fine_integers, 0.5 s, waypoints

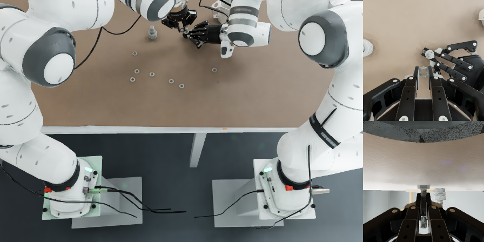R 558 -33 25, 33 85 -42, -93 36 -1, 10. L 531 -13 93, 15 -15 -98, 8 -98 17, 18. Camera -219 6 985, 37 -2 -93, 0 -100 2
55770,-3323,2515,-11798,17156,7484,976,53100,-1268,9313,29681,1422,2209,1824

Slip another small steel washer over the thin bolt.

55608,-3354,1855,-11870,17298,7590,0,55321,-2714,9662,29577,1049,2046,47
